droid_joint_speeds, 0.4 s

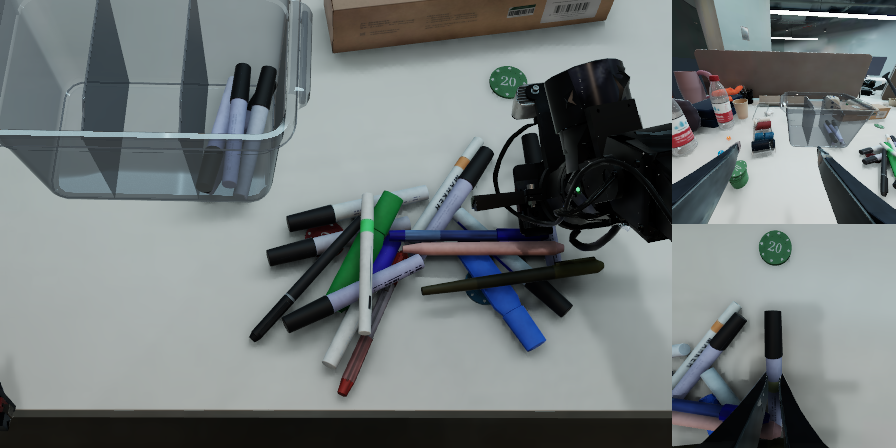R joints 15 110 72 -28 2 6, 429 -200 26, 38 7 -92, 15 -99 -1, 15. L joints -1 2 1 2 0 0, 250 300 178, 100 -1 -1, -1 -100 0, 88. Camera 0 1 847, 44 -1 -90, 2 -100 2

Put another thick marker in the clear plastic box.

[0.00, -0.11, -0.02, 0.14, 0.01, -0.02, 1.00, 0.00, 0.00, 0.00, 0.00, 0.00, 0.00, 0.00]
